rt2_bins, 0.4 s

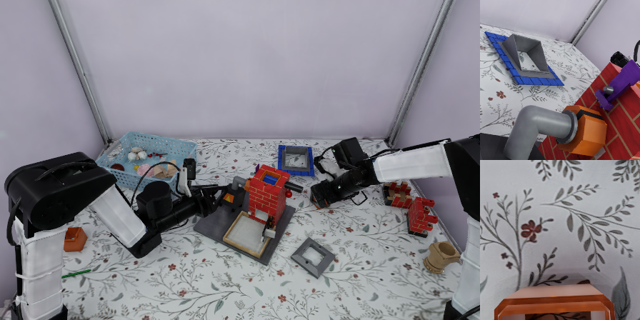R 412 -232 39, 46 22 -86, 42 -91 -1, 84. L 351 85 127, 65 -76 -6, -63 -57 53, 49. Camera -184 17 678, 77 1 -64, 1 -100 -1

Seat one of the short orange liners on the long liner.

0 128 128 124 127 130 128 22 128 128 128 128 128 128 120
